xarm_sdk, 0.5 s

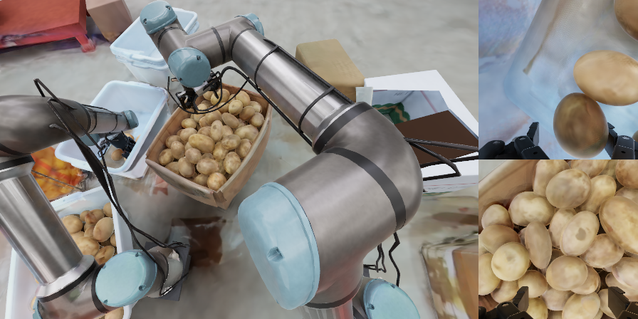R 550 207 406, 12 -13 -98, -63 76 -17, 88. L 479 625 47, -19 -36 -91, 86 39 -33, 71. Camera 82 17 933, 44 8 -90, 11 -99 -4
right.set_servo_cartesian([549.6, 206.7, 406.0, -170.0, 0.5, -140.3])
right.set_gripper_position(850)
left.set_servo_cartesian([479.4, 625.0, 47.2, -160.2, 13.5, 119.5])
left.set_gripper_position(690)

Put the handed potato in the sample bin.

right.set_servo_cartesian([550.9, 199.2, 360.9, -169.7, 14.5, -136.5])
left.set_servo_cartesian([484.0, 634.2, 95.8, -160.1, 13.6, 119.4])
left.set_gripper_position(686)
